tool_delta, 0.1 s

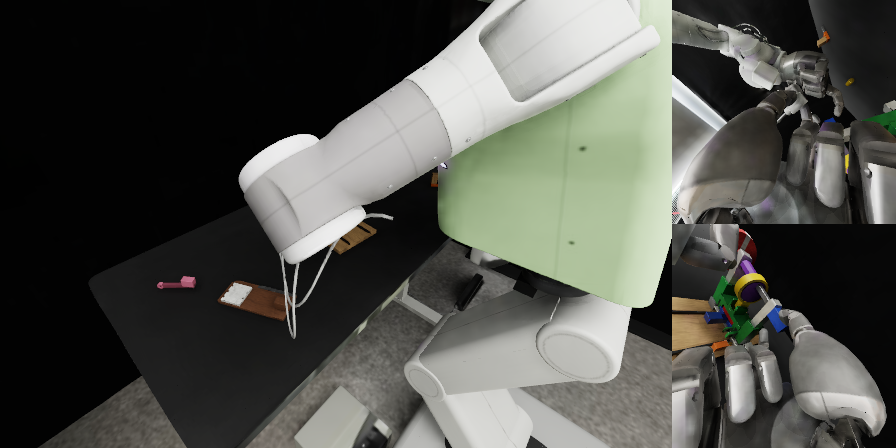R 53 410 861, -99 3 -12, -3 -100 0, 32, tips -47 -75 198, -44 -116 198, -24 -79 96, -4 -83 91, 16 -88 80. L 80 377 760, 79 25 56, -61 27 75, 15, tips -41 83 194, -42 106 194, -25 76 99, -5 79 94, 14 82 85. Camera 564, 0 57 82, 100 0 0

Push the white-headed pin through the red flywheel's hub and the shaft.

R500500500500500500503t500500500i500501500 L489511472492479492485t500500500r500500500
